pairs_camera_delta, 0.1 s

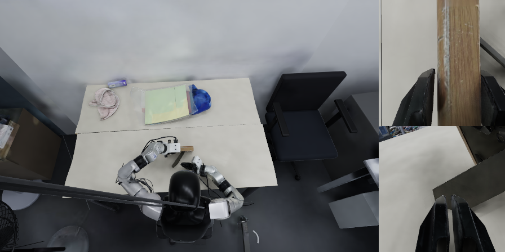R -37 222 1183, -94 -20 29, 34 -68 65, 2. L -79 132 1178, 52 12 85, 6 98 -17, 28. Camera 1192, 0 -49 -87

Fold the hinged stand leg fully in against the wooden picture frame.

R: position x=-3 y=-1 z=+1 grip=-1 | L: position x=+0 y=-2 z=-3 grip=-28
